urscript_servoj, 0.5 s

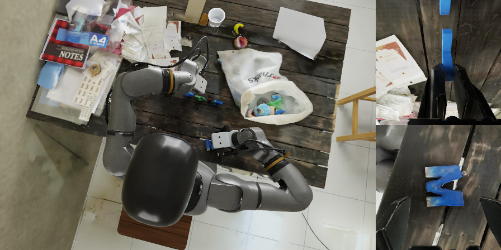R joints -22 -79 43 -33 15 11 61, 141 -122 33, -18 44 -88, 94 35 -1, 71. L joints -108 28 -105 9 -33 67 -69, 299 85 85, -1 27 -96, -100 0 1, 9. Camera 60 -26 800, 15 4 -99, 26 -97 0
servoj([-0.3829, -1.3772, 0.7469, -0.5743, 0.2560, 0.1860, 1.0569]) # right
rq_move(33) # right
servoj([-1.8803, 0.4841, -1.8333, 0.1616, -0.5708, 1.1669, -1.2027]) # left
rq_move(227) # left

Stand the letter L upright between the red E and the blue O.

servoj([-0.3931, -1.3559, 0.7620, -0.5501, 0.2352, 0.1690, 1.0684]) # right
rq_move(22) # right
servoj([-1.7728, 0.4568, -1.8222, 0.1953, -0.5568, 1.1683, -1.1142]) # left
rq_move(255) # left
